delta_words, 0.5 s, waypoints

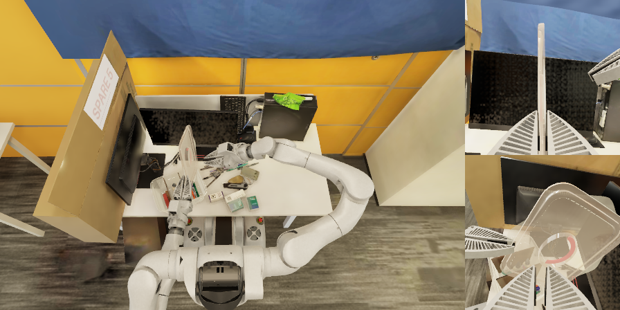R -104 1106 593, -77 62 16, 7 -17 98, 13. L -207 1173 536, 8 3 100, 99 -11 -7, 10. Camera 1473, 1 87 49, 100 -1 0

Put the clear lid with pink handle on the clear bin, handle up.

R right 70 down 50 away 7 tipaway 15 ccw 17 tipright 3 open 3 L left 17 down 1 near 21 tipnear 1 ccw 1 tipleft 24 close 10
